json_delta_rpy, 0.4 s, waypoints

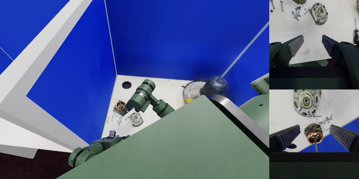R 437 -177 85, 26 18 -95, -26 96 11, 83. L 303 -77 79, 18 -50 -85, -54 -77 34, 56. Base. Head -30 55. Camera 106 -34 828, 50 -29 -82, -49 -87 1

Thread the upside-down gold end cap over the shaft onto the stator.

{"right": {"position": {"x": -10.6, "y": -32.4, "z": -32.2}, "rotation": {"roll": -9.6, "pitch": 11.4, "yaw": -18.2}, "grip": 1.00}, "left": {"position": {"x": 0.0, "y": 0.0, "z": 0.1}, "rotation": {"roll": 0.0, "pitch": -0.1, "yaw": 0.1}, "grip": 0.66}, "base": {"forward": -0.3, "left": 0.0, "turn_left": 0.0}, "head": {"pan": 0.0, "tilt": -0.1}}
